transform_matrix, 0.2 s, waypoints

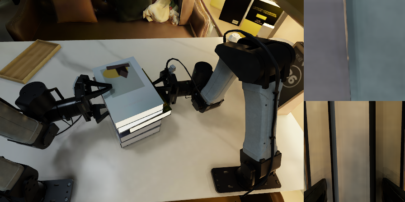R 290 -40 100, -8 100 0, -1 0 -100, 61. L 233 93 152, 26 -97 -1, 2 -1 100, 98. Camera -81 -2 567, 58 -7 -81, -8 -100 3
right matrix: 0.997 -0.013 -0.081 0.290 0.081 -0.005 0.997 -0.040 -0.014 -1.000 -0.003 0.100; gripper: 0.061
left matrix: 0.965 0.017 0.261 0.233 0.261 -0.006 -0.965 0.093 -0.015 1.000 -0.011 0.152; gripper: 0.098

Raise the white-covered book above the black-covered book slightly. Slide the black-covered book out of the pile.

right matrix: 0.997 -0.013 -0.082 0.290 0.082 -0.005 0.997 -0.040 -0.014 -1.000 -0.003 0.100; gripper: 0.056
left gripper: 0.094
